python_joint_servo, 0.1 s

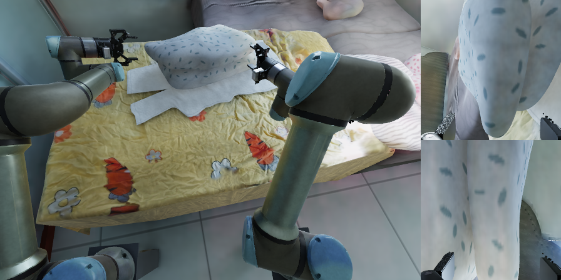R joints 70 -44 101 -219 -50 79, 800 -264 159, 90 37 -23, 22 9 97, 87. L joints 93 -29 61 -170 -149 -70, 876 254 150, 42 -83 -36, -44 15 -88, 87. Camera 75 4 751, 45 -7 -89, -8 -100 4
right.servo_j([1.221, -0.769, 1.768, -3.829, -0.865, 1.372])
right.gripper.move(0.087)
left.servo_j([1.626, -0.514, 1.060, -2.959, -2.602, -1.227])
left.gripper.move(0.087)

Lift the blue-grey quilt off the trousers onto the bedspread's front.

left.servo_j([1.626, -0.511, 1.057, -2.961, -2.603, -1.229])
left.gripper.move(0.088)
